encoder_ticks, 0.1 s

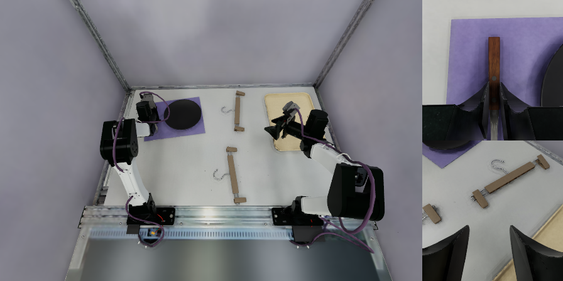R joints -6 79 37 21 -53 -19, 366 -217 153, 64 73 -24, 75 -66 0, 52. L joints 6 120 62 30 -3 -1, 529 368 23, 87 14 -47, 16 -99 0, 13. Camera -109 21 864, 49 3 -87, 1 -100 -3
1974,2951,2465,2287,1450,1833,52,2113,3412,2756,2391,2010,2036,13

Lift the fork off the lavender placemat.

2020,3042,2585,2112,1394,1540,48,2077,3278,2731,2268,2050,2080,0
